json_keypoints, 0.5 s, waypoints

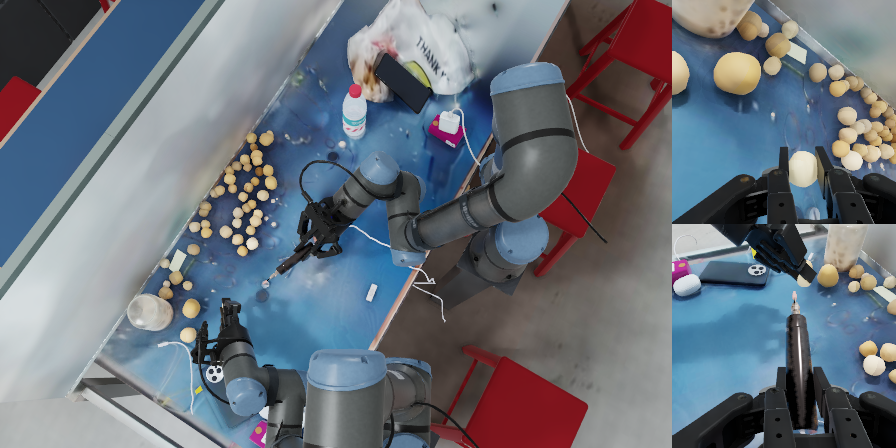R 426 -2 143, 28 72 -64, 93 -36 0, 24. L 531 203 82, 63 -42 -65, 15 -76 63, 23. Camera 199 181 1413, 15 -22 -96, -86 -51 -2
{"right": {"points": [393.2, -88.2, 220.4, 405.8, 5.7, 143.5, 446.7, -10.1, 143.5]}, "left": {"points": [455.2, 253.0, 160.5, 534.2, 186.3, 95.8, 527.9, 219.0, 68.7]}}

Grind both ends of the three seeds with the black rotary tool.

{"right": {"points": [393.4, -88.3, 220.3, 416.9, 1.3, 143.4, 435.8, -6.0, 143.3]}, "left": {"points": [468.6, 278.5, 120.7, 558.9, 242.3, 49.7, 561.9, 261.9, 46.4]}}
